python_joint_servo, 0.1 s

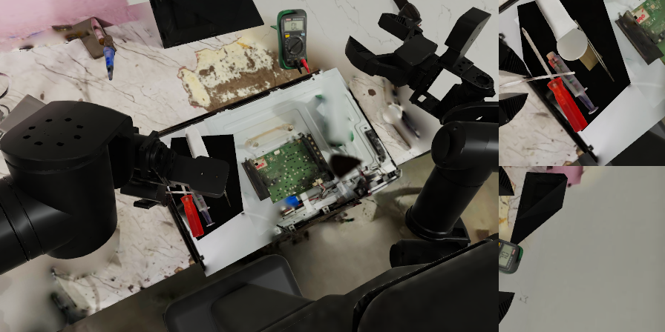R joints -1 -10 -27 -147 1 70 46, 475 -330 247, 93 26 -27, 27 -96 1, 94. L joints -113 48 -121 -131 28 35 -53, 337 107 100, -7 -17 -98, -81 58 -4, 19. Camera 206 134 713, 18 -30 -94, -40 -89 21
right.servo_j([-0.013, -0.181, -0.477, -2.568, 0.019, 1.217, 0.806])
right.gripper.move(0.094)
left.servo_j([-1.979, 0.839, -2.114, -2.285, 0.482, 0.614, -0.931])
left.gripper.move(0.019)

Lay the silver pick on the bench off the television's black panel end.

left.servo_j([-1.907, 0.845, -2.113, -2.171, 0.522, 0.588, -0.911])
left.gripper.move(0.020)
